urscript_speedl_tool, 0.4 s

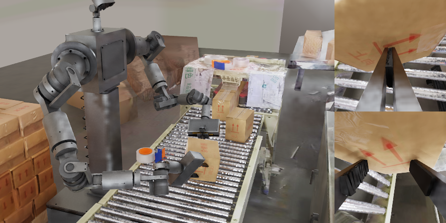R 152 807 1436, 60 44 67, 60 -80 -3, 62. L 175 804 1661, -15 55 -82, -96 10 25, 0. Camera 925, 0 34 94, 100 0 0

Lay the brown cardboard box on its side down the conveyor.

speedl(in_tool([-0.043, -0.003, -0.019, -0.08, 0.00, -0.10]), a=5) # right
rq_move(90) # right
speedl(in_tool([0.013, -0.013, 0.041, 0.03, 0.02, 0.08]), a=5) # left
rq_move(255) # left
